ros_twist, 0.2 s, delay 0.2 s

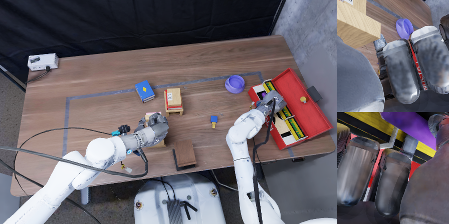R 559 -486 72, 29 -31 -91, -10 93 -35, 16, tips -49 -152 236, -46 -177 237, -25 -147 137, -3 -149 134, 15 -155 126. L 480 71 253, 95 -9 -31, -9 -100 0, 59, tips -79 133 229, -81 206 228, -35 153 129, -16 156 127, 5 164 120. Camera 117 77 1038, 43 -8 -90, -18 -98 0

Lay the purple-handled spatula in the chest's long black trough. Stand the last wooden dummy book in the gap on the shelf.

right_twist: {linear: {x: 0.001, y: -0.010, z: 0.015}, angular: {x: -0.04, y: -0.02, z: 0.00}}
right_gripper: {position: 0.000}
right_thumb: {thumb_x: 0.000, thumb_y: 0.000, thumb_z: 0.000}
right_index: {index_x: 0.000, index_y: 0.000, index_z: 0.000}
right_middle: {middle_x: 0.000, middle_y: 0.000, middle_z: 0.000}
right_ring: {ring_x: 0.000, ring_y: 0.000, ring_z: 0.000}
right_little: {little_x: 0.000, little_y: 0.000, little_z: 0.000}
left_twist: {linear: {x: 0.000, y: 0.000, z: 0.000}, angular: {x: 0.00, y: 0.00, z: 0.00}}
left_gripper: {position: 0.016}
left_thumb: {thumb_x: 0.000, thumb_y: 0.000, thumb_z: 0.000}
left_index: {index_x: 0.000, index_y: 0.000, index_z: 0.000}
left_middle: {middle_x: 0.000, middle_y: 0.000, middle_z: 0.000}
left_ring: {ring_x: 0.000, ring_y: 0.000, ring_z: 0.000}
left_little: {little_x: 0.000, little_y: 0.000, little_z: 0.000}
